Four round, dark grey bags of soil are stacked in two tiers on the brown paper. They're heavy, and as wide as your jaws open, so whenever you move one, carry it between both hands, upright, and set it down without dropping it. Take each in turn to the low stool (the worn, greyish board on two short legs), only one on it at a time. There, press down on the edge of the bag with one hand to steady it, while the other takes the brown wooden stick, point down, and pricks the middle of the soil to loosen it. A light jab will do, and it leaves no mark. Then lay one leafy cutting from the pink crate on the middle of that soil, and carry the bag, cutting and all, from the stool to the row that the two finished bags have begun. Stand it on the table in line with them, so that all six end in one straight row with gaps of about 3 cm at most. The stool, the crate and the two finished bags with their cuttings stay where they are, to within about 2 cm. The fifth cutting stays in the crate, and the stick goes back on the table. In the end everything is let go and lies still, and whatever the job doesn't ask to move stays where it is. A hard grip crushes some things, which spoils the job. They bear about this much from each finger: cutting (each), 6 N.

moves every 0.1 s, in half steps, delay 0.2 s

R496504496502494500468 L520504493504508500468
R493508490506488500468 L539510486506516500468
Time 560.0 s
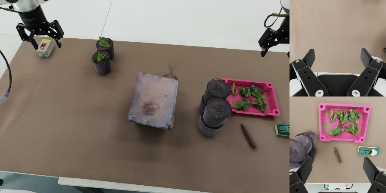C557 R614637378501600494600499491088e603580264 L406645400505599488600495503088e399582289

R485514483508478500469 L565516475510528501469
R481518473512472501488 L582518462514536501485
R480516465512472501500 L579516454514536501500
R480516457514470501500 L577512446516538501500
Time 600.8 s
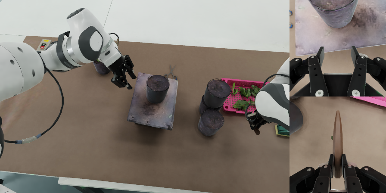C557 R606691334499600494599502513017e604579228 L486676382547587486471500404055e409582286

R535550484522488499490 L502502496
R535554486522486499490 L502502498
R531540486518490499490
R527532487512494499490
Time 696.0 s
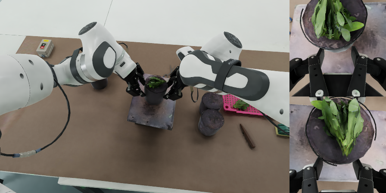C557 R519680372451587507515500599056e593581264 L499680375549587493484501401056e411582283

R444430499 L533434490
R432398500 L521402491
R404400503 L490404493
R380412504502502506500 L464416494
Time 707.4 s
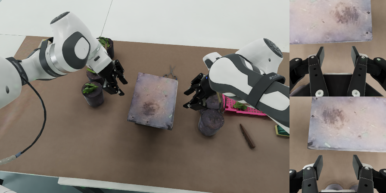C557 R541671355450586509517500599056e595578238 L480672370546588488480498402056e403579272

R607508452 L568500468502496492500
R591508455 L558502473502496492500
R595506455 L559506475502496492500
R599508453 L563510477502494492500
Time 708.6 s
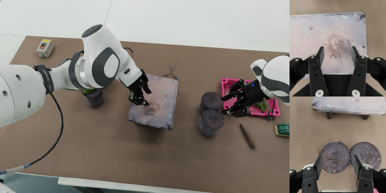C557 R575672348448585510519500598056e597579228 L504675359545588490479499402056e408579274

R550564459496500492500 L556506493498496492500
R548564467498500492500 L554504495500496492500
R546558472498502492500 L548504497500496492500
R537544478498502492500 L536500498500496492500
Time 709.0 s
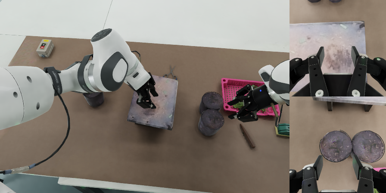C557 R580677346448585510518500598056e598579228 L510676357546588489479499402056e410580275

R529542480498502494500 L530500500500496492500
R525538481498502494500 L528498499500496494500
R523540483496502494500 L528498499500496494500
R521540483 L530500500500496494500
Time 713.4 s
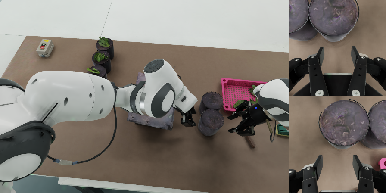C557 R584697341453588508520502598056e598578235 L551699348550586489482498402056e432593295

R455538524 L552528501504502502500
R453524524 L554514501504502502500
R451516525 L556506501504502504500
R451510525 L554504501504500504500
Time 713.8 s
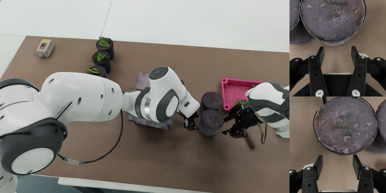C557 R579703342452588507519502598056e599577240 L556704347551585489481498402056e435596298

R445510523 L554504499
R445490515502500506500 L551484489
R448470505500500506500 L547464478
R450432499500500506500 L544426472
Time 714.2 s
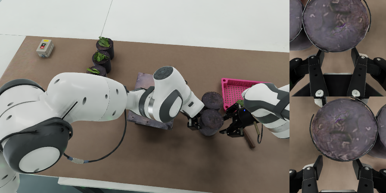C557 R578703343454588509519500598056e599577240 L558705348550586490482499402056e437598299

R450394495500500506500 L540390468
R448358493502498508500 L537348474
R450378493502498508500 L535362482
R452368495502498508500 L535350484
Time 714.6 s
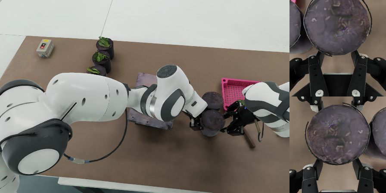C557 R578696343455589509520501598056e598578234 L559699346548587488481497402056e436596297

R440366505500498508500 L521350491
R427358514500498508500 L506340500
R402380529499496510500 L481362515
R384406538499496510500 L463388524
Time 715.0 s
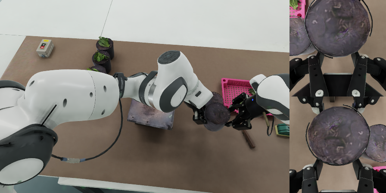C557 R576678342455589510521499598056e596580223 L558681346548587488480497402056e431591292

R370434543497496510500 L446414529
R382460536495496510500 L461440522
R378476540495494510500 L455456524
R371486545495494510500 L448464527502498496500
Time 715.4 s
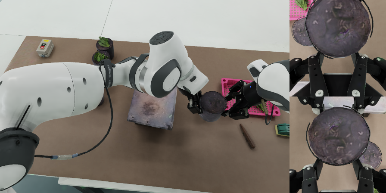C557 R569668346455589512522498598056e596580222 L551671350547587488480498402056e426588289

R359490553495496512500 L436468535502498494500
R369490545497496512500 L446466527502498494500
R365488547497496512500 L442464529502496494500
R361488547497496514500 L440462529502496496500
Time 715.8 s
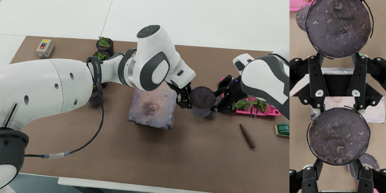C557 R559667351456589511521498598056e595579227 L541670355547588488479498402056e422586287

R355486550497496514500 L432462530502496496500
R368486543497496514500 L447462525502496494500
R365488545497496514500 L445462525502496494500
R363488547495496514500 L440462527502496494500
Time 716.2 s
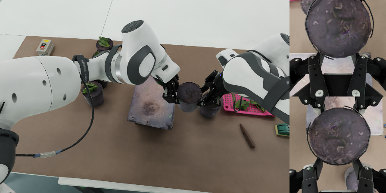C557 R546667357456589511521498598056e595578235 L529671361547588488480498402056e418584285

R355488550495498512500 L432462530502498494500
R370490543497498512500 L447462523
R367492545497496510500 L445462523
R365492545497496510500 L445462525
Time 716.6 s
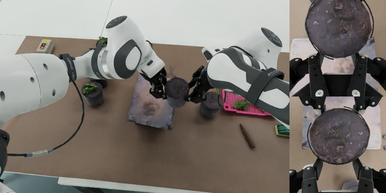C557 R535666362455588511521498598056e594578243 L517670367547588489479499402056e414582283

R359492549498496508500 L436462529
R376494541498498508500 L453462520
R388520534497498510500 L467488512
R402546527497498510500 L482512505
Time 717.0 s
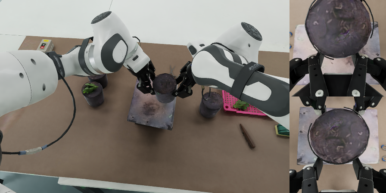C557 R526666367455588511521498598056e593578250 L508671371547588489479499402056e412582282

R419558520498498508500 L498524498
R431562516498498508500 L510528497500496494500
R441556515500498508500 L520524497500498494500
R449550513502500508500 L528520496
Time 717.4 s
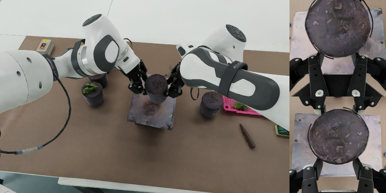C557 R519672369454588510520500598056e593579257 L501676373547588489480499402056e411582283

R460542506500498508500 L518514495
R470538500500498508500 L504512496
R478534497500496508500 L494510496
R484530495500496508500 L486510497
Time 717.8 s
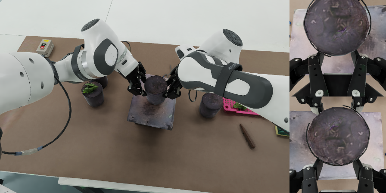C557 R519675370454588510521499598056e592580260 L501678374549587490481500402056e411582283

R486524495500496508500 L480508499
R490516497500498508500 L476506501
R494512500500498508500 L474502501
R500510498500498506500 L474500501
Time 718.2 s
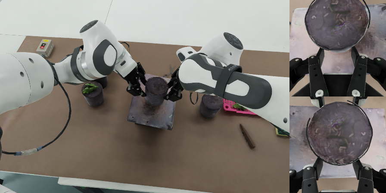C557 R520678369454588510520500598056e593580260 L499679374549586490480500402056e411582283

R504510498500498506500 L472500499
R504508498500500506500 L476498495
R502506496500500506500 L480498491
R498506496500500506500 L485496489
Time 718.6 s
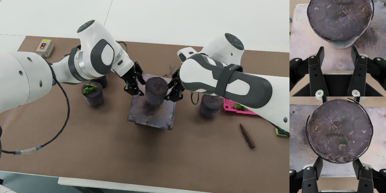C557 R521678369453588509519500598056e593580260 L497680376550586491481500402056e410582283

R496504496500500506500 L487494487
R494504496500498506500 L489494487
R494504498500498506500 L489494487
R496504498 L489494487
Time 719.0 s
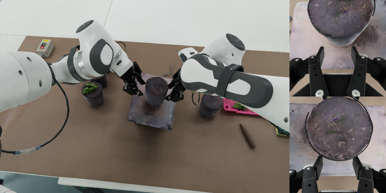C557 R521679369453588509520500598056e593580260 L496680376550586491481500402056e410582283

R496504498 L493494490
R496502500 L497494490
R494500500 L500494492
R494500500 L502498494
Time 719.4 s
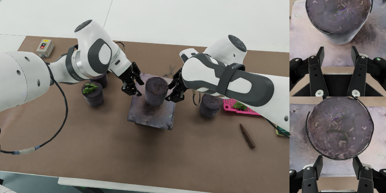C557 R522679369451587509519501598056e593580260 L495680375549586489481499402056e410582283

R496500500
hold
hold
L502502504
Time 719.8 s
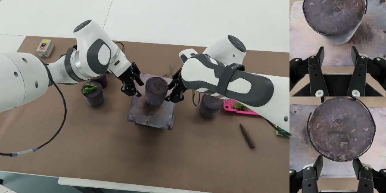C557 R521679369451587509519501598056e593580260 L495679374549586489480499402056e409581282

L502502504
L502502504
L502502504
L502502504
L502502504
R506478500 L496482506
R514456499 L490462505
R543436484500508498500 L484440507502496500500
R570424466498516494500 L480422505
R587452451496524492500 L482424501500490502500
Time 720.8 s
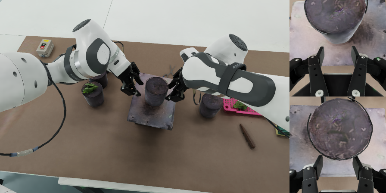C557 R522677369451587509519500598056e593580258 L494678375550586490481500402056e409581281

R596486437495528488500 L486434497498484504500
R598516429495532486500 L490448497498478506500
R575524444495524488500 L490468497498484506500
R577526450497526486500 L494476494500480508500
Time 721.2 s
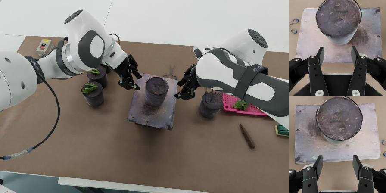C557 R533670363454588513529501596056e595578246 L493667375552585494488500401056e407580276

R581524454497528486500 L496480492500474508500
R593526453497532486500 L501480490502468508500
R578520462499526486500 L496486492504474508500
R584516462499526486500 L495486490503474510500
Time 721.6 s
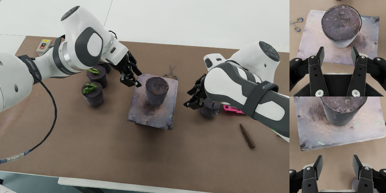C557 R542674356458590516540503592056e595578236 L495662375553585498500497400056e406579273

R590512461497528484500 L495484490503470510500
R602512459495532482500 L498482492505466510500
R584508468497526484500 L496486492506474508500
R586506465497526486500 L501492488506474508460
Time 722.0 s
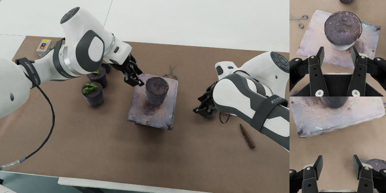C557 R553676351464591519551503586056e595579228 L496659374553585505514497401056e405579269

R592506461495526486500 L501498488506470508460
R604506458493530484500 L507502486503466510460
R586504463495524486500 L503504488506474508462
R586502461495524486500 L505502486506474508476
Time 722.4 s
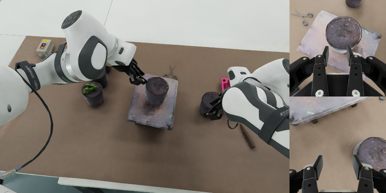C557 R563678347469593521560502580056e594580221 L499658373551585512528496404024e404578266

R592504459493526486500 L505502488506470508487
R605506456491530485500 L509502486506466508500
R586502463493526488500 L505502490506474508500
R588502463493526486500 L503502490506474508500
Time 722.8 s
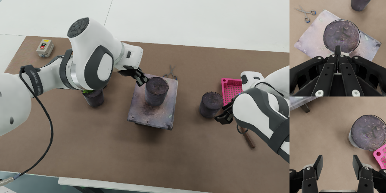C557 R574679343475594521569502573056e592582215 L502659371548586518542496409000e405578263

R590502459493528486500 L500502494506470508500
R603504455491532485500 L502500494506466506500
R584502462493526488500 L500500496506474506500
R586512463491528487500 L496498496506480506500
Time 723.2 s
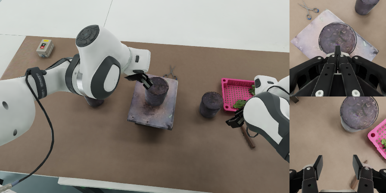C557 R585680339479596520577503564056e590584211 L505659369544586524554496416000e405578262

R588522463491530485500 L492498500508482506500
R596530459489534485500 L492498502508480508500
R592548465487536485500 L492498502508486508500
R584564470487536485500 L490498503508490506500
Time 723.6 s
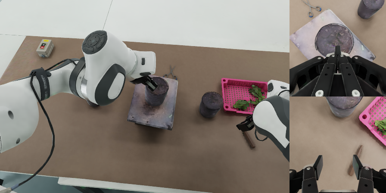C557 R593682335484597519583503556056e588585209 L507660367542586527561495421000e406578261

R575576478489536485500 L488496505508494506500
R565588489487536485500 L484496507508496506500
R554594495487534485500 L486496507508496506500
R548590503487530487500 L486496505508498506500
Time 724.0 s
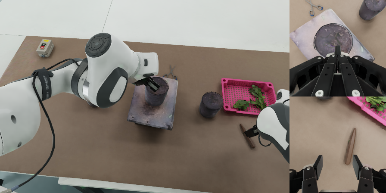C557 R603691331489598516591504541056e586585211 L507660367541587529564495423000e407579260

R538570504489522489500 L488496503506498506500
R530560506490514491500 L492496502
R524550507492510492500 L496498500
R522544507494508492500
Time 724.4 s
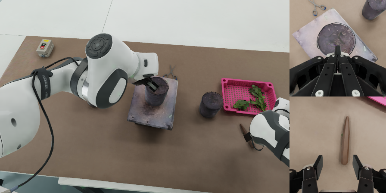C557 R608704329493599512596503528056e586582221 L506659368538587532565499424000e407579259

R520540505494506492500
R518534503496504492500
R518530503496504492500
R516528503496504492500
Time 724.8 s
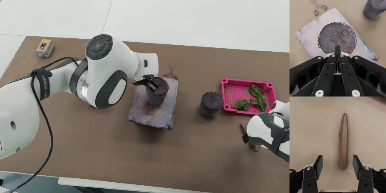C557 R608709330493599511597503526056e588580227 L506659368538587532565500424000e407579258

R516526505496504492500
R514526505498502492500
R514524505498502492500
R514520505498502494500e492498530
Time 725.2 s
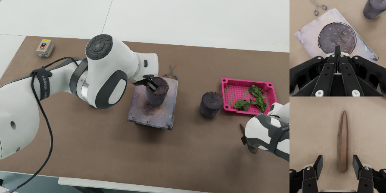C557 R609712330494599511597503525056e589579230 L505659368538587532565500424000e407579258

R512514505496502494500
R512508505498502494500
R510506507
R508504508
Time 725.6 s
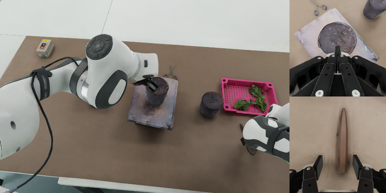C557 R610714329496599510597501525056e589579232 L505659368538587532565500424000e407579258

R508504508
R506504506
R504502506
R502502506
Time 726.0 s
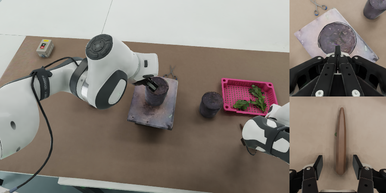C557 R610714330497599510597500525056e588579233 L505659368538587532565500424000e407579258

R500500506
R498498504
hold
hold
